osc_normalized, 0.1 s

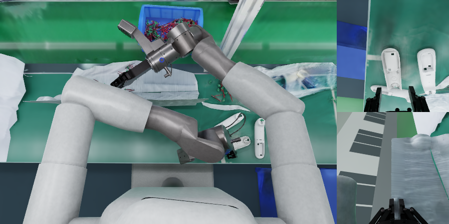R 348 188 236, -55 83 -10, 22 3 -97, 9. L 208 -199 64, 7 -42 -91, 96 26 -5, 51. Camera 152 13 854, 21 1 -98, 1 -100 -1

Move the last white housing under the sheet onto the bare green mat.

[0.001, -0.002, 0.001, 0.000, 0.000, 0.000, 1.00, 0.012, 0.011, 0.040, -0.014, 0.006, -0.009, -0.47]
